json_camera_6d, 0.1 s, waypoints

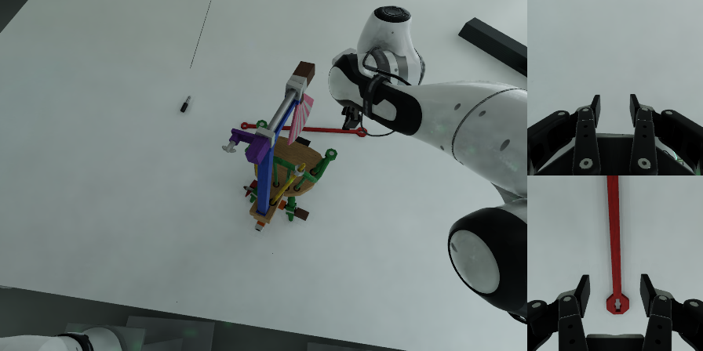R 249 -168 864, -1 44 90, 10 -89 44, 53. L -582 -118 551, -1 45 89, 100 9 -3, 39. Camera 756, 1 -45 -89
{"right": {"position": [0.249, -0.168, 0.864], "rotation": [-0.995, -0.091, 0.038, 0.098, -0.895, 0.436], "gripper": 0.053}, "left": {"position": [-0.582, -0.118, 0.551], "rotation": [0.093, -0.889, 0.448, 0.996, 0.087, -0.033], "gripper": 0.039}}

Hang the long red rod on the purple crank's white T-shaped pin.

{"right": {"position": [0.251, -0.166, 0.872], "rotation": [-0.996, -0.080, 0.023, 0.082, -0.890, 0.448], "gripper": 0.054}, "left": {"position": [-0.583, -0.118, 0.553], "rotation": [0.088, -0.887, 0.453, 0.996, 0.082, -0.034], "gripper": 0.038}}
